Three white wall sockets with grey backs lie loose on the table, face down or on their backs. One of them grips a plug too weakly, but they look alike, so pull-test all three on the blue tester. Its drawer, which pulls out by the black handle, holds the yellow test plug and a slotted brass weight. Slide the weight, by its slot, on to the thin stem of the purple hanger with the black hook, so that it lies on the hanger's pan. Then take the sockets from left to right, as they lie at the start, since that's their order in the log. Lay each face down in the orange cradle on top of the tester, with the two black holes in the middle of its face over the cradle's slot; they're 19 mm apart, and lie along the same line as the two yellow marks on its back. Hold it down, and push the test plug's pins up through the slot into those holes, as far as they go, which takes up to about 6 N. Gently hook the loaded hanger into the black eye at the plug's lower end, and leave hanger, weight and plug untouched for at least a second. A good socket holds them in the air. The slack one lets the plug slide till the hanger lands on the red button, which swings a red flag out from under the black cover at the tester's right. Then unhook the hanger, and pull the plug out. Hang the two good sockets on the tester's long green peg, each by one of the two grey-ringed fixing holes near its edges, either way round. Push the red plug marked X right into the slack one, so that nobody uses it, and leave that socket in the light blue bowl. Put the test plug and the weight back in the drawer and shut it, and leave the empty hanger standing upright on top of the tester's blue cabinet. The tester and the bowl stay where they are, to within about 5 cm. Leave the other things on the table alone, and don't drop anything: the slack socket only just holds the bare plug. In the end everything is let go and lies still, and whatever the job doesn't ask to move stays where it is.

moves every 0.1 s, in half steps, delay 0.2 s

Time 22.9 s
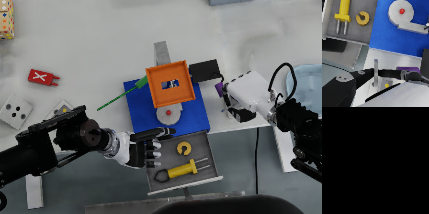C573 R539763327460591488458493591004e615701263 L505764312585511551489599496038e415693272

R490500481500494498500
R489500483502494498500
R486500479502490496500 Le505482510
R482500472502488496500 Le507480511
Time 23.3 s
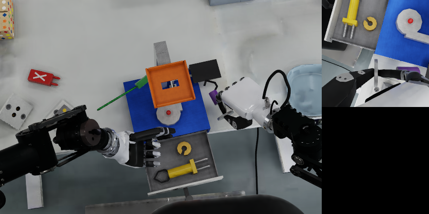C573 R537763323462592487452493587004e616700263 L505764312585511551489599496038e416692273

R482498474502488498500
R482498472502488498500
R484498475502488496500
R484500477504488496500
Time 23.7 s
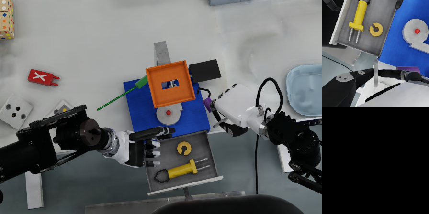C573 R533763318465593485445493583004e616700263 L505764312585511551489599497038e416690274

R484500479504488496500
R482500476502488498500
R482500478502488498500 Le505488506
R484500479502490498500 Le505486508
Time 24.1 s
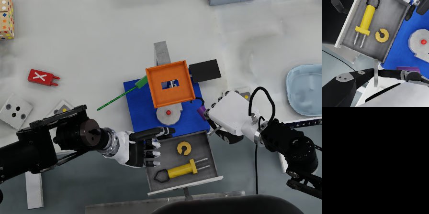C573 R531763313469594485438493578004e616700263 L505764312585511551489599496038e416690274

R486500481502490498500
R487500483502492498500
R491500489
R491500491500496498500
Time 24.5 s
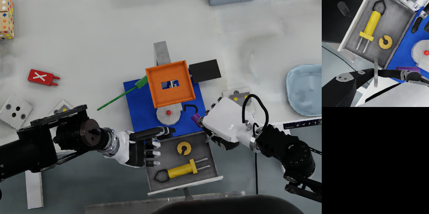C573 R528763309472595484433493574004e615700264 L505764312585511551489599497038e417688275

R491502489500494498500
R489500487502492500500
R491500487502492500500
R491500489
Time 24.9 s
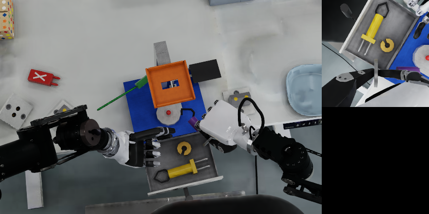C573 R527763307474595484430493571004e615700265 L505764312585511551489599496038e417688275

R491500491500496498500
R491500491500494498500
R491500491502494500500
R493502489502494500500 Le505490506
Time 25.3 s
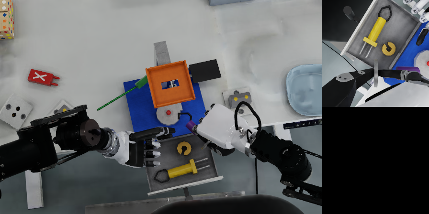C573 R526764306476596483428494569004e614700265 L505764312585511551489599496038e417688275

R491500489 Le505490506
R491500489500496500500
R491502489500494498500
R491502489500494498500
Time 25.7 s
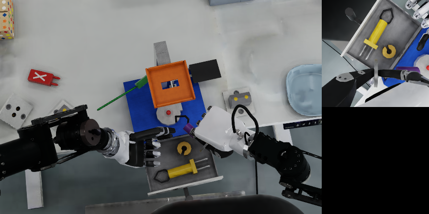C573 R525764305476596484426493567004e614700265 L505764312585511551489599496038e418687276

R491500489502494500500
R493500491
R494498495
R496500498
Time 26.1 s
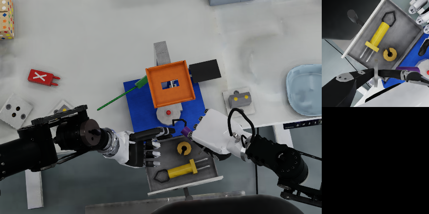C573 R524764303478596484423494564004e613700266 L505764312585512551489599496038e418687276

R496500498
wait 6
L512502501
L524502504
L526502504
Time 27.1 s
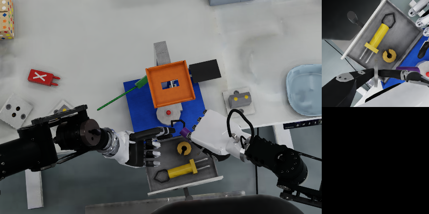C573 R524764303478596483423493564004e613700266 L506764312585511551489599496038e418687276

L526502506
L526502506
L524502506
L512502503
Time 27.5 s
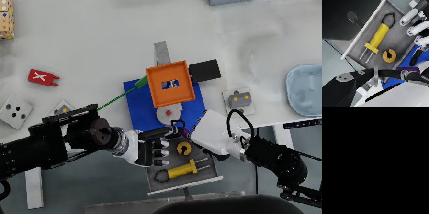C573 R524764303478596483423493564004e613700266 L511765313585511551489599496038e422688278

hold
L500500502502500500470
L500500502500500500470
L500500500500500500492
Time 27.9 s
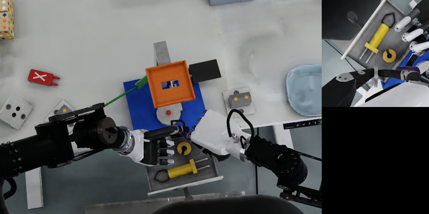C573 R524764303478596483423493564004e613700266 L513765313585511551489599497029e424689278

L500500500500500500492
L500500500500500500492
R502500500500500498522
R502500500500500498522
R500500500500500500514
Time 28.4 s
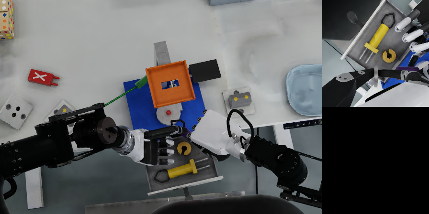C573 R524764303478596484423493564006e613700266 L513765314585511551489599497020e424689278

hold
hold
hold
hold
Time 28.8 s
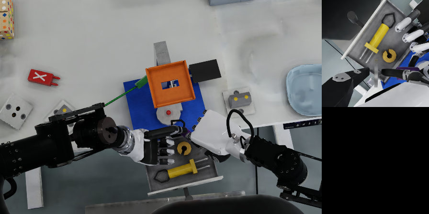C573 R524764303478596484423493564017e613700266 L513765314585511551489599497020e424689278

R504488502
R506478505
R507474507
R507474507
R507472507
R507474507
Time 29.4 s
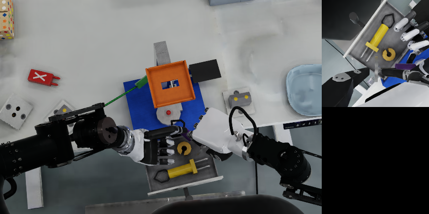C573 R524760303478596483423494564017e614698266 L513765314585511551489599497020e424689278

R515482509498504502500 L500500500504504500490
R523488514494506503500 L500498500510506501490
R529492517494508505500 L500498502512506501490
R530494519495508506500 L500496502512506501490
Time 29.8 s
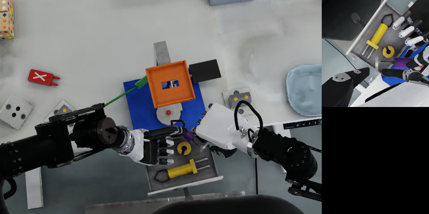C573 R526756304477595482424494565017e616696265 L513765313586510550489599499020e424689278

R531496517494508505500 L500496502512504501490
R531496517494510505500 L502496502512506501490
R527498514496508504500 L502498500508506501490
R525498512494506503500 L502496502510504501490
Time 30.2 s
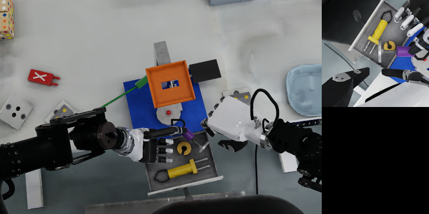C573 R531754307471593479428493569017e619693263 L513765314588507547488599507020e423689278

R527494514494508505500 L502496502512506501490
R531494517494510505500 L500496500510506503490
R531496515494508505500 L500496502512506503490
R529496515494508505500 L500496502512506501490
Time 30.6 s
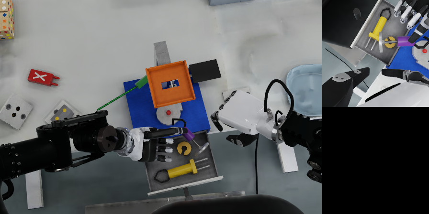C573 R537753310466591476432494573017e621691261 L513764314590505544487598514020e423688278

R529496515494510503500 L498496500512506501490
R525496512496508504500 L500496500510506501490
R515498507 L500492500518510504490
R508500503 L500488502530516505490
